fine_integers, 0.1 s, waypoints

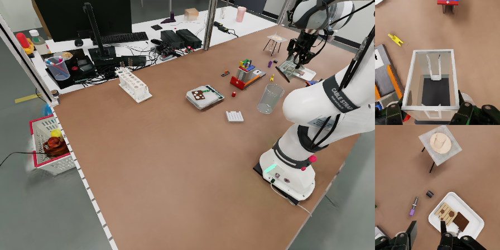R 489 -247 311, 7 -35 -93, -64 -74 23, 39. L 273 103 243, 3 -18 -98, -94 33 -9, 67. Camera 4 1103 672, 47 -47 -75, -64 -76 8
48869,-24728,31054,26576,-9370,2703,3924,27334,10263,24347,17545,-24978,2610,6733

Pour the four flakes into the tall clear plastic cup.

48866,-24734,31047,26613,-9294,2671,3979,27714,8017,21273,17116,-23269,4133,2747
